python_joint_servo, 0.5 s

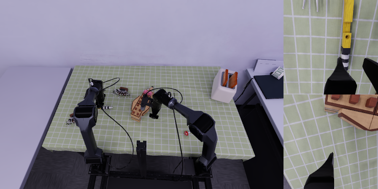R joints 42 107 -87 -2 64 -34, 305 -30 113, 14 7 -99, 97 -22 13, 90. L joints 4 111 -82 7 64 -89, 381 347 66, 1 10 -99, 100 -1 1, 41. Camera -195 18 1016, 57 4 -82, 3 -100 -2
right.servo_j([0.729, 1.871, -1.523, -0.032, 1.124, -0.601])
right.gripper.move(0.090)
left.servo_j([0.071, 1.935, -1.437, 0.123, 1.123, -1.559])
left.gripper.move(0.041)

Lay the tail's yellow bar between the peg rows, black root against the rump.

right.servo_j([0.805, 1.779, -1.216, -0.214, 1.160, -0.629])
right.gripper.move(0.091)
left.servo_j([0.067, 1.941, -1.436, 0.145, 1.123, -1.583])
left.gripper.move(0.040)
